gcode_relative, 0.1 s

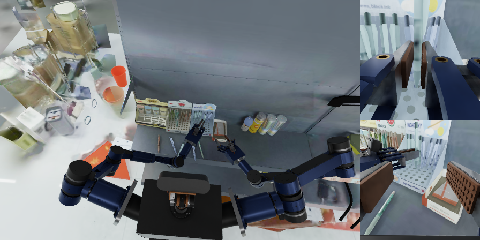R 416 -216 148, 83 49 -26, 50 -87 -1, 59. L 555 -109 97, 91 -41 -6, -41 -91 -1, 9. Camera -187 9 1272, 54 2 -84, 8 -100 2

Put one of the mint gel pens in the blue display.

T1 G91 G1 X0.0 Y0.0 Z0.0 A0.0 B0.0 C0.0 S60.0
T2 G91 G1 X-1.6 Y-2.0 Z-2.8 A0.0 B0.0 C0.0 S4.1
